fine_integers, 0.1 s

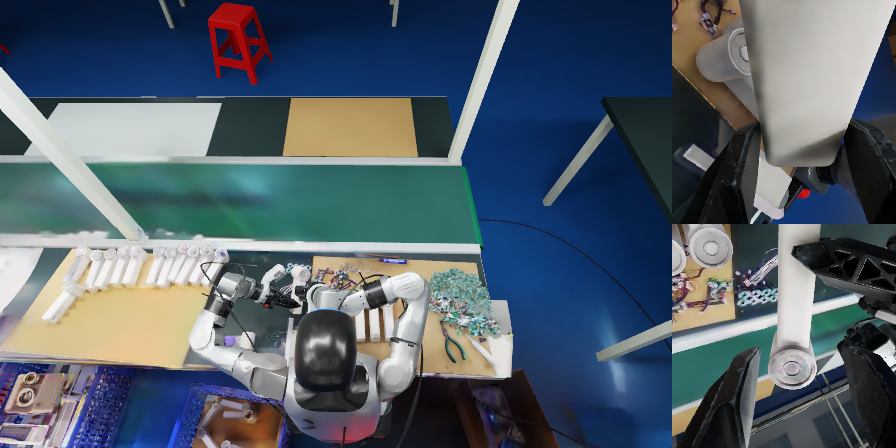R 242 84 200, 46 44 -77, -15 90 42, 46. L 230 124 126, -8 -82 -56, -52 -44 73, 43. Camera -150 -32 1132, 55 4 -84, 3 -100 -2
24240,8426,20003,-505,25637,6165,4598,23016,12395,12557,20783,-6401,2303,4301

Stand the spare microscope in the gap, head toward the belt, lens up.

24236,8462,20015,-497,25634,6184,4634,23070,12283,12843,20686,-6480,2383,0
